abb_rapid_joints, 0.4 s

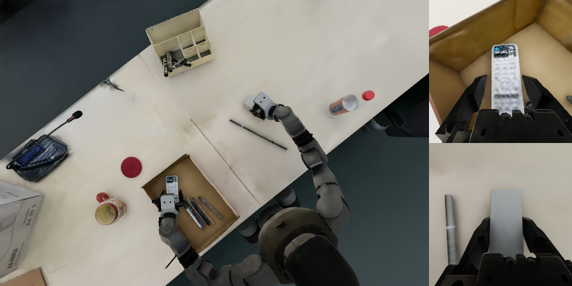R joints -46 -34 4 31 15 55 25, 399 -231 15, 62 15 -77, 24 -97 0, 46. L joints -24 60 -9 12 -25 35 -44, 331 257 28, 57 -35 -75, -58 -81 -6, 61. Camera 345 27 901, 4 -3 -100, -62 -79 0
T_ROB_R: MoveAbsJ [-46.4,-34.1,4.2,30.5,14.8,54.6,25.4], vmax, fine, tool0;
T_ROB_R: g_MoveTo 46.4;
T_ROB_L: MoveAbsJ [-23.6,60.2,-9.3,11.9,-25.1,34.9,-43.9], vmax, fine, tool0;
T_ROB_L: g_MoveTo 61.4;

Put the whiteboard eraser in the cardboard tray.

T_ROB_R: MoveAbsJ [-46.6,-36.0,3.8,26.1,15.7,58.1,27.0], vmax, fine, tool0;
T_ROB_R: g_MoveTo 0.4;
T_ROB_L: MoveAbsJ [-20.1,61.4,-5.5,9.5,-27.1,33.4,-44.1], vmax, fine, tool0;
T_ROB_L: g_MoveTo 61.8;
